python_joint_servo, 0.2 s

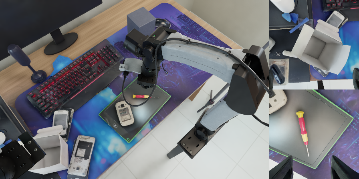R joints 10 90 73 -67 -1 -27, 287 -174 132, 9 3 -100, 61 -79 3, 48. L joints 13 78 97 -84 6 12, 275 275 304, 45 0 -89, -1 -100 0, 98. Camera 53 90 766, 33 -29 -90, -66 -75 0
right.servo_j([0.181, 1.567, 1.266, -1.178, -0.018, -0.475])
right.gripper.move(0.048)
left.servo_j([0.224, 1.354, 1.700, -1.466, 0.107, 0.217])
left.gripper.move(0.098)

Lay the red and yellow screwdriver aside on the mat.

right.servo_j([0.223, 1.629, 1.222, -1.125, -0.004, -0.534])
